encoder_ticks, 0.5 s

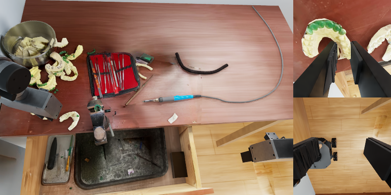R joints 128 -59 -64 -102 42 147 18, 347 -457 56, 1 0 -100, -3 -100 0, 72. L joints 7 111 -113 -48 13 118 -10, 524 186 26, 3 -1 -100, -32 -95 0, 19. Camera 298 -62 623, 41 -11 -90, -8 -99 9
3504,1375,1317,890,2526,3716,2254,72,2129,3314,767,1501,2199,3392,1937,19

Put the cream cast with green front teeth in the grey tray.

3504,1375,1317,890,2526,3716,2254,72,2129,3305,805,1453,2162,3438,1924,14
